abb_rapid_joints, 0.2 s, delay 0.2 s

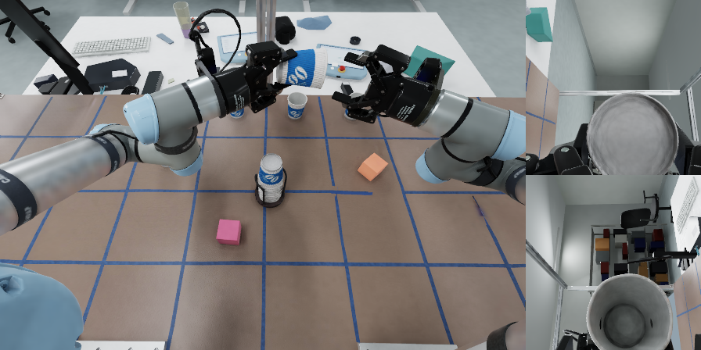R joints 72 -70 108 -223 -12 94, 606 -149 426, 50 87 0, -1 0 -100, 87. L joints -98 -115 -99 33 39 -88, 630 -52 428, 53 -85 -2, 0 -2 100, 62. Camera 201 0 734, 49 0 -87, 1 -100 0
T_ROB_R: MoveAbsJ [72.2,-69.8,108.1,-222.9,-12.3,93.9], vmax, fine, tool0;
T_ROB_R: g_MoveTo 87.0;
T_ROB_L: MoveAbsJ [-97.7,-115.0,-99.1,32.7,39.3,-87.8], vmax, fine, tool0;
T_ROB_L: g_MoveTo 61.9;

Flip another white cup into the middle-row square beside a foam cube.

T_ROB_R: g_MoveTo 87.4;
T_ROB_L: MoveAbsJ [-96.7,-115.7,-99.4,35.7,36.7,-90.2], vmax, fine, tool0;
T_ROB_L: g_MoveTo 61.0;
